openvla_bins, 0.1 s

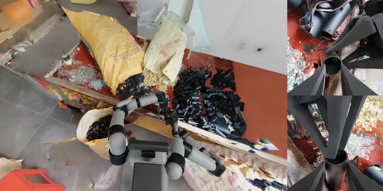R 184 144 1250, -44 -64 63, 89 -37 25, 31. L 175 116 1232, 23 69 68, -9 71 -69, 22. Camera 1174, 1 -53 -85

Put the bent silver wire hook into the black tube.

128 127 127 130 128 128 71 128 127 127 127 128 128 64
